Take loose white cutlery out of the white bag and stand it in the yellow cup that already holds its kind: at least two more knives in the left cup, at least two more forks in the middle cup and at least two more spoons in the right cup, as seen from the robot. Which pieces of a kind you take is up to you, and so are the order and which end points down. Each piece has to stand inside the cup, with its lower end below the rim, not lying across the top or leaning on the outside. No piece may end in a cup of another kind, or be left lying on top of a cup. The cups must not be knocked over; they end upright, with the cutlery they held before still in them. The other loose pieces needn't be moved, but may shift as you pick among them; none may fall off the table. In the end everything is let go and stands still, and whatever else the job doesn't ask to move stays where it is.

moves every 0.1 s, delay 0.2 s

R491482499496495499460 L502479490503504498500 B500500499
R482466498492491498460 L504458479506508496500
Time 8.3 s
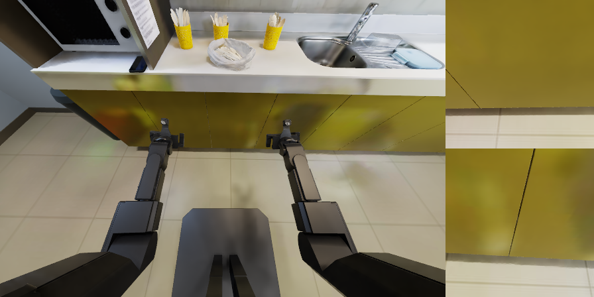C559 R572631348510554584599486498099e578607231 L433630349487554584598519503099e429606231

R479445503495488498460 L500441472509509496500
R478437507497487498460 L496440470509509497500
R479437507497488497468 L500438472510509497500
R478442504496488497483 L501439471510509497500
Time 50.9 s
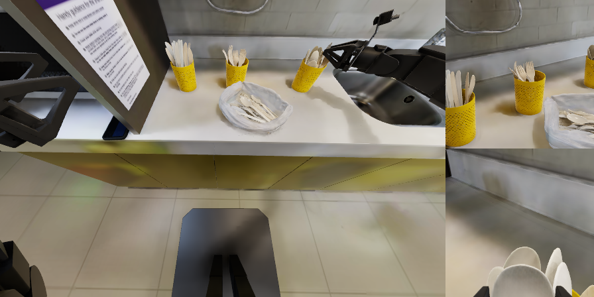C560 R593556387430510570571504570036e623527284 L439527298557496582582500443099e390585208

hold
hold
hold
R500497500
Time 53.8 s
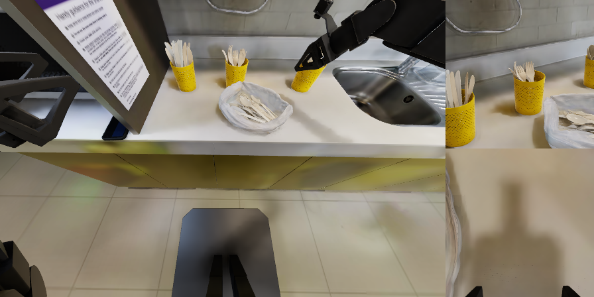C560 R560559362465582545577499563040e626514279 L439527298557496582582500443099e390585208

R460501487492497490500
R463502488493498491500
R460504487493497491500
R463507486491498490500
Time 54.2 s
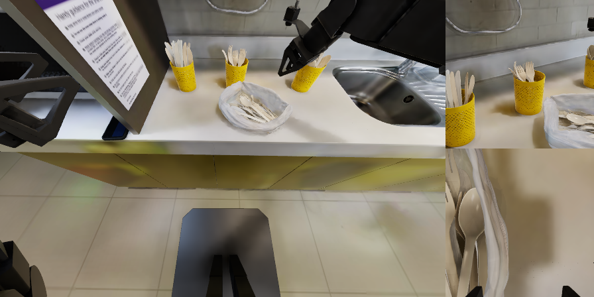C560 R547561358476591534577497563040e617512290 L439527298557496582582500443099e390585208

R467506489493498492500
R469509492493498492500
R477513493492501491500
R477514496492501491500e463483518
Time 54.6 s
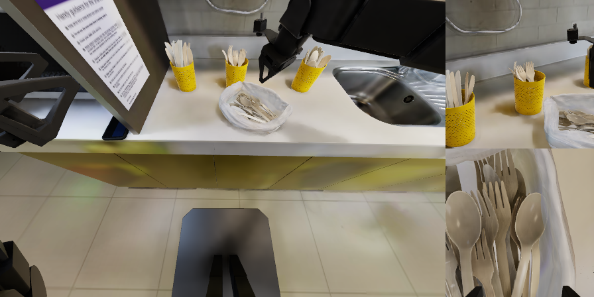C560 R533564353487596523575495566040e604509300 L439527298557496582582500443099e390585208

R485507498496500495500e474479510
R496504504499501495500
R500508502497502495500
R496512501496502495500e481490506
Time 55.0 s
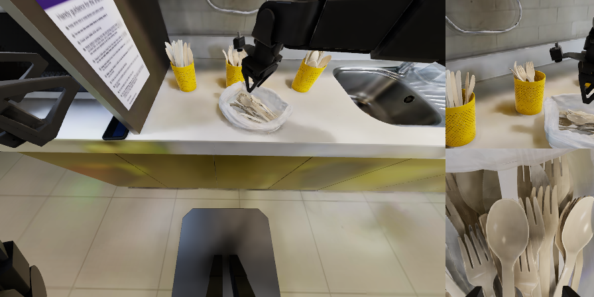C560 R524570350496599513574494567040e592505306 L439527298557496582582500443099e390585208

R492511498497500496500e479487506
R497505502499500496500
R500502503499502498500
R500505503498502498500
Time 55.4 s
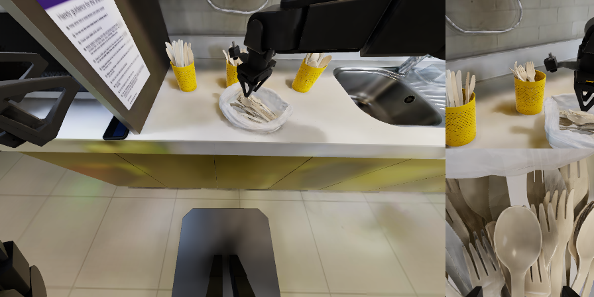C560 R522574349502600508574493567040e586503308 L439527298557496582582500443099e390585208

R497506500498501497500e484488502
R496507499498501497500e481485502
R500501503500500496500
R501498504
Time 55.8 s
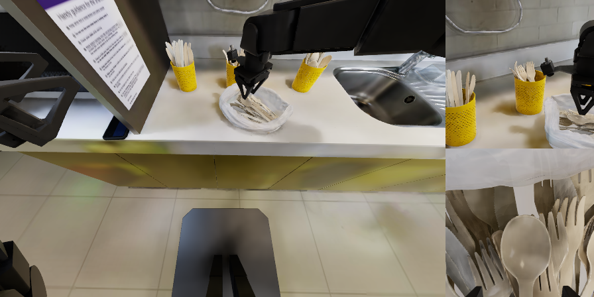C560 R521577349505600504575494566040e582502309 L439527298557496582582500443099e390585208

R502497504
R501497502
R501497502
R501497502
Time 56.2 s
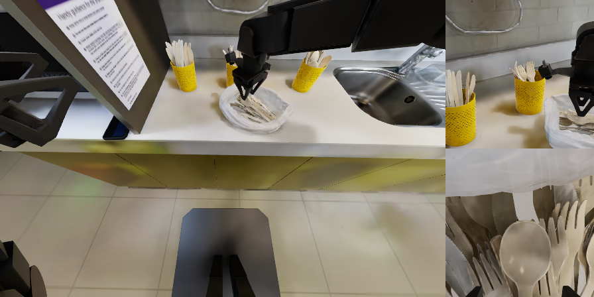C560 R521577349507600504575492566040e579499309 L439527298557496582582500443099e390585208

R501497502
R501498501
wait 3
R499506502501499501500
R498512504
R500513503
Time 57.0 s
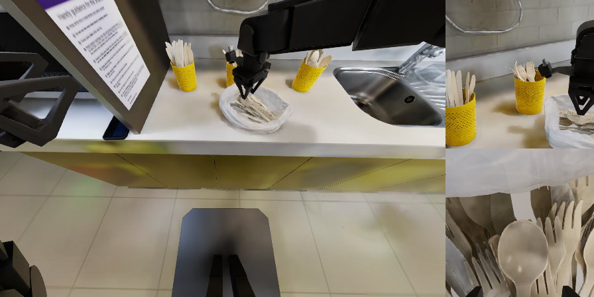C560 R521577350506600505575492565040e579499309 L439527298557496582582500443099e390585208

R501516502
R500518499e492503503
R500515498e492501503
R500512497
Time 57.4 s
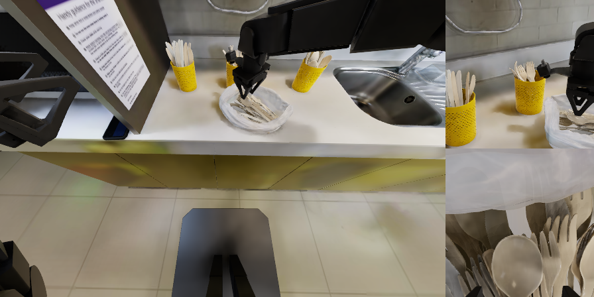C560 R521579352505600507576492565040e579500309 L439527298557496582582500443099e390585208

R498509500
R498509500
R498510499
R499513498
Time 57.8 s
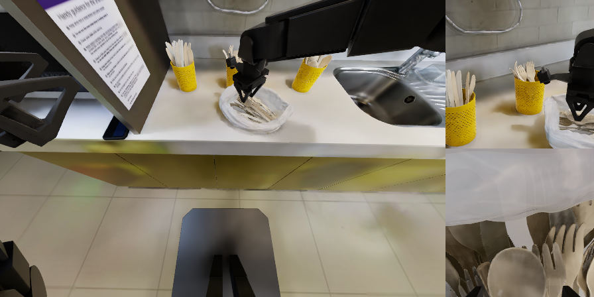C560 R521582352505600506576492565040e578500310 L439527298557496582582500443099e390585208

R499514498
R499512497
R499509498
R498507498
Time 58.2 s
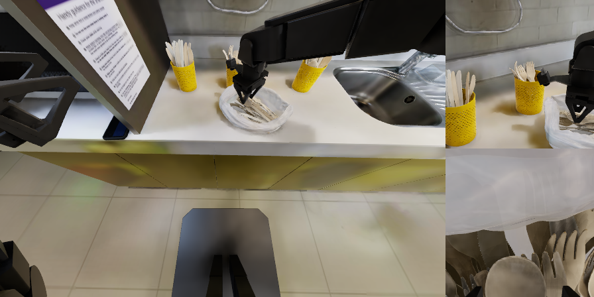C560 R521584352505600506576492565040e578501310 L439527298557496582582500443099e390585208

R499507498
R498507498
R498507497
R499506497
R500504499
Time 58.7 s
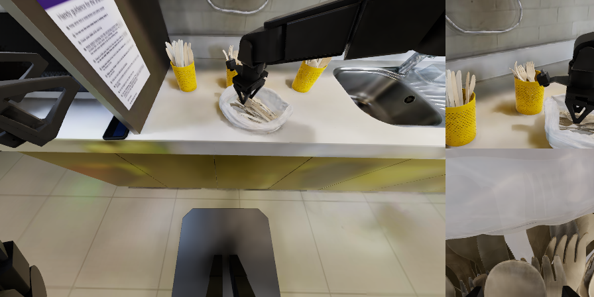C560 R521584352505600506575492565040e577502310 L439527298557496582582500443099e390585208

hold
hold
hold
hold
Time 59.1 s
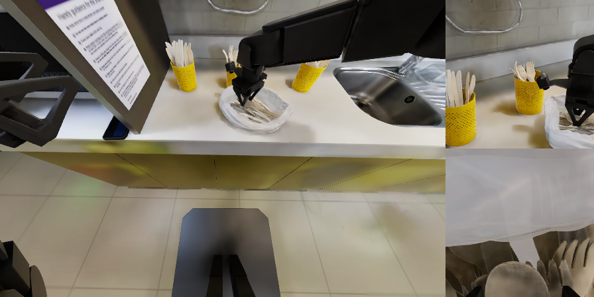C560 R521585351506600506575492566040e577502311 L439527298557496582582500443099e390585208

R500500500500500500495
R500500500500500500495
R500500500500500500490
R500500500500500500490
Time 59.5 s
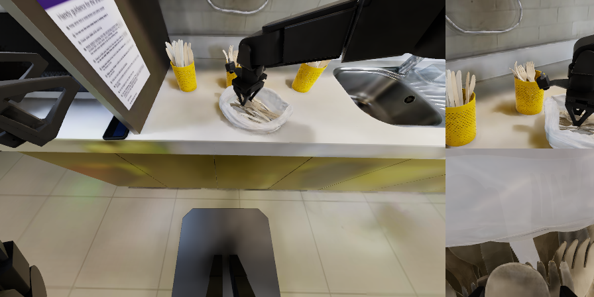C560 R521586351506600506575492566036e577503311 L439527298557496582582500443099e390585208

R500500500500500500490
R500500500500500500490
R500499500500500500495
R500500500500500500495
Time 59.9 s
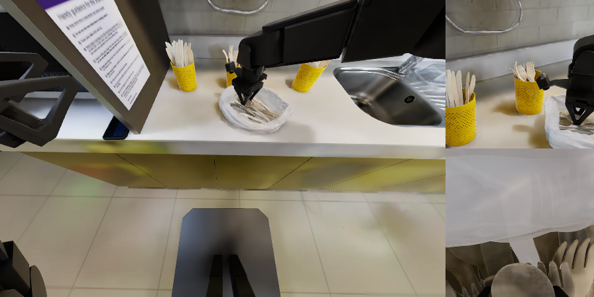C560 R521586351506600506575492566030e577503311 L439527298557496582582500443099e390585208

R500500500500500500495
R500499500500500500505
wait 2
R500494501
R500488501
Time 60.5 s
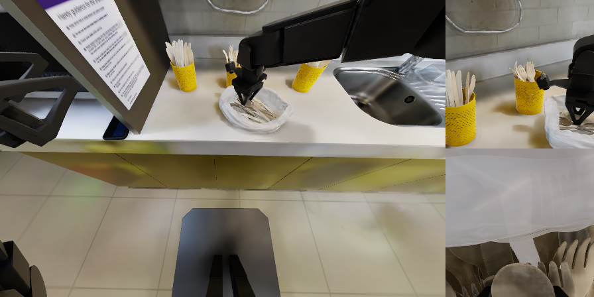C560 R521586351506600506575492566030e577502311 L439527298557496582582500443099e390585208

R499476503
R498465504502500502500
R497446507509499508500
R496434506513499513500
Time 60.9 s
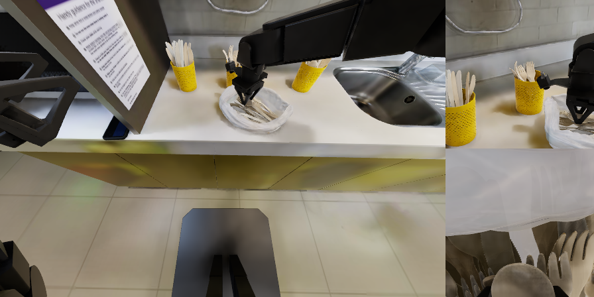C560 R521583351507600505575492566030e578501310 L439527298557496582582500443099e390585208

R512436506514498516500
R524444510514498516500
R538458511514499515500
R542462513515499515500
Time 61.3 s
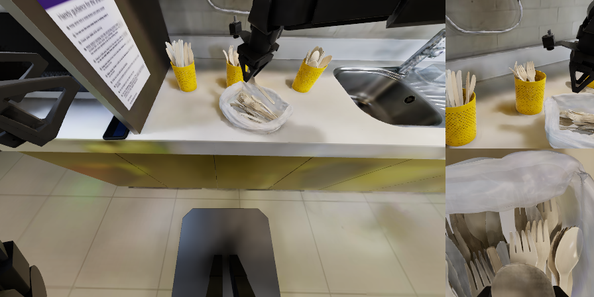C560 R522562356490597521574493566030e588492304 L439527298557496582582500443099e390585208

R540469509512499513500e552512470
R537473509511500512500e544514473
R529478507509499512500
R532484506508499510500
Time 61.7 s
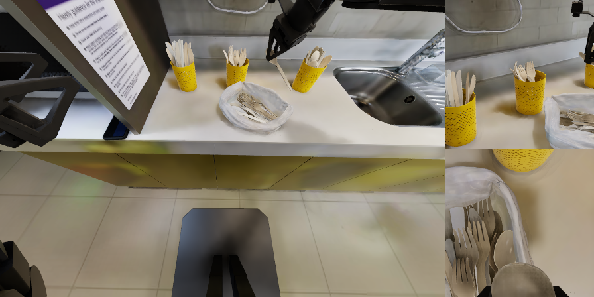C560 R536549362472588539574494567030e607494293 L439527298557496582582500443099e390585208

R536483508509500511500
R541481511510502511500
R544482513509503510500
R543483512509502511500e525517477
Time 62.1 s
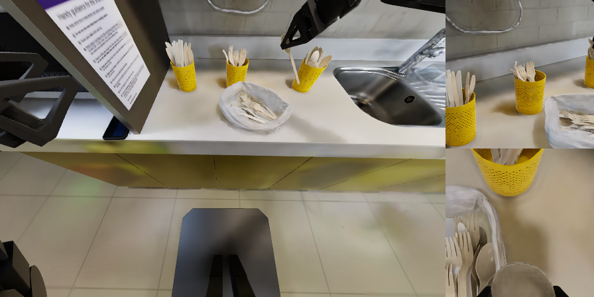C560 R546543364458578547572497570030e618498285 L439527298557496582582500443099e390585208

R542483512510502511500e522518478
R545484511509503511500
R546483511509503510500
R546482511510503511500
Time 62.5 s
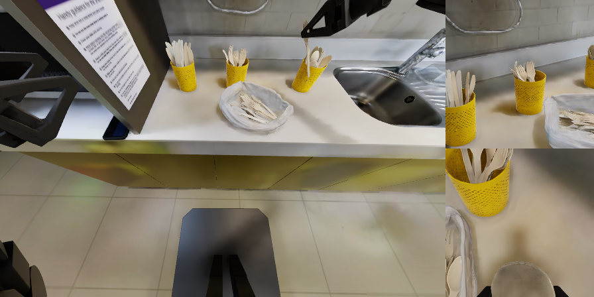C560 R558538368447564555571498571030e626503277 L439527298557496582582500443099e390585208

R548486511509503511500
R550488511509503510500
R549487511509503510500
R546488513509503511500e506514494
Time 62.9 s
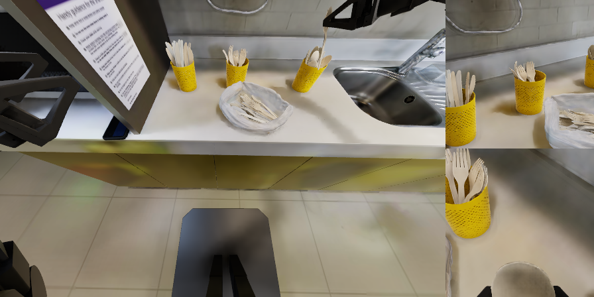C560 R571532372437548561569499572030e631507272 L439527298557496582582500443099e390585208

R542490515509504510500e504515498
R537493515508504509500
R526493510506503506500
R519493511505502506500
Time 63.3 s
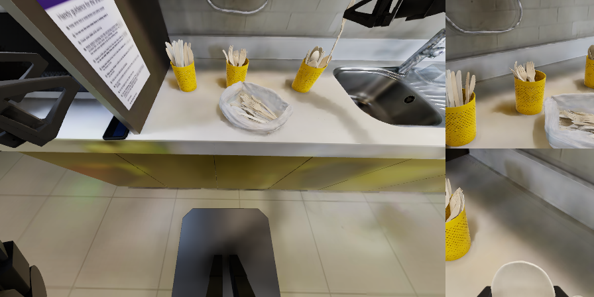C560 R585529376432531566570500572030e632511271 L439527298557496582582500443099e390585208

R510495510505500506500
R508497512504501505500
R508497509503501504500
R509495508504501503500
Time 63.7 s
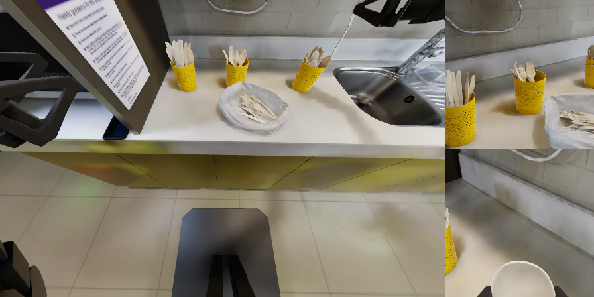C560 R591528380430521569570500571030e631513273 L439527298557496582582500443099e390585208

R508496508504501503500
R507496508503501504500
R506497507503500504500
R505496505502500502500
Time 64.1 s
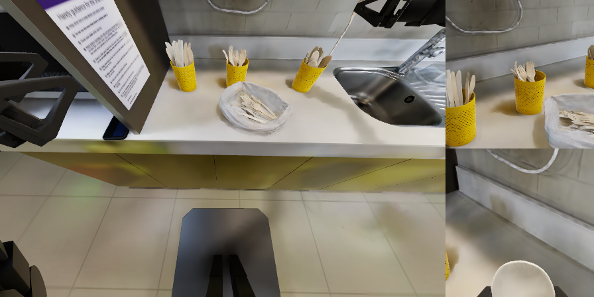C560 R593528382430515570570500571030e630515275 L439527298557496582582500443099e390585208

R505497503
R503495500
R502495500
R501495500
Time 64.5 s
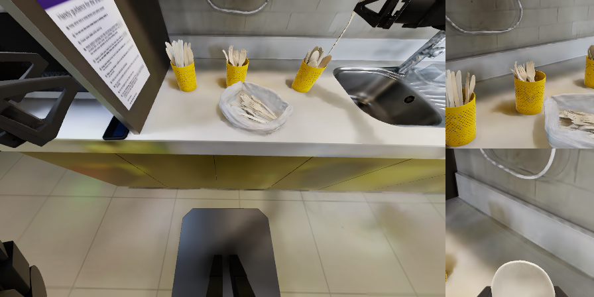C560 R594528384429512570570500571030e628515277 L439527298557496582582500443099e390585208

R501496500
R501497500
R501498500
R501498500
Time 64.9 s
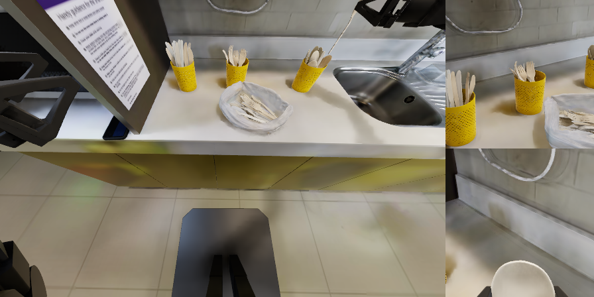C560 R594527384429511570570500571030e628515277 L439527298557496582582500443099e390585208

R501498500
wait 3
R501509501
R501518502499501499500
R501528503497501499500
R498533502496500499500
R498536502
R496537501
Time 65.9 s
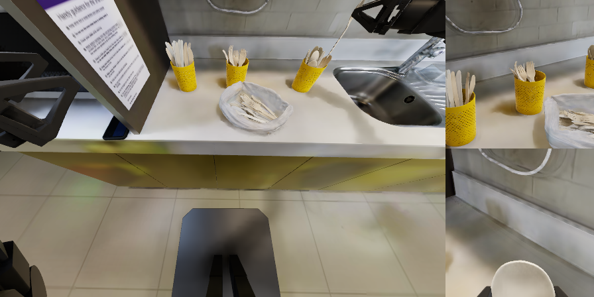C560 R595532384430512570571500571030e628517278 L439527298557496582582500443099e390585208

R496538500
R497533500
R497527500
R497517500e499510502
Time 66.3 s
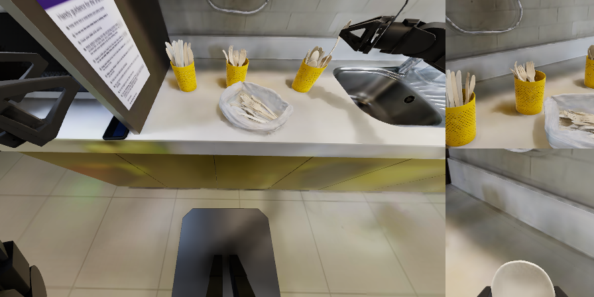C560 R595543385430512571571500570030e628521279 L439527298557496582582500443099e390585208

R497516500e499510501
R496513500
R496514501
R496513500
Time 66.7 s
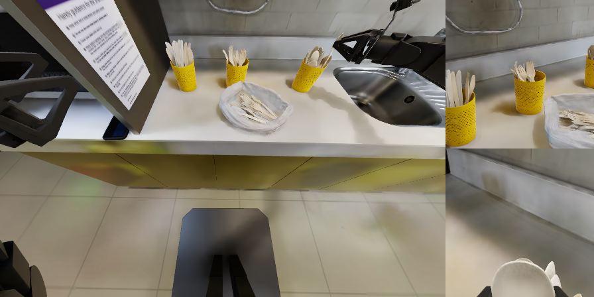C560 R595549384430513571571501570030e627524279 L439527298557496582582500443099e390585208

R497510500
R497510500
R497511501
R496514500
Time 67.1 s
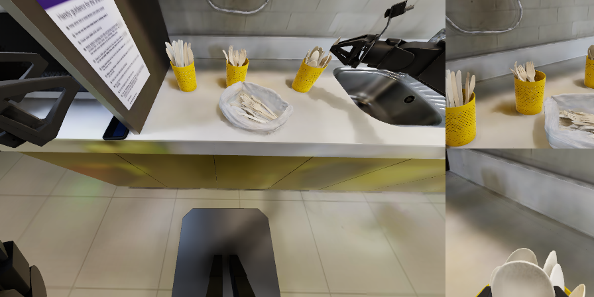C560 R595552384430513571571501570030e627526280 L439527298557496582582500443099e390585208

R496512500
R496508500499500500514
R497505501500500500508
R495505499
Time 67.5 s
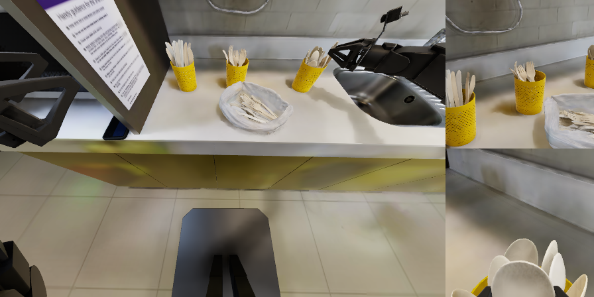C560 R595555384430513571571501570031e627527280 L439527298557496582582500443099e390585208

R495505499
R495505499
R495503500
R496502500
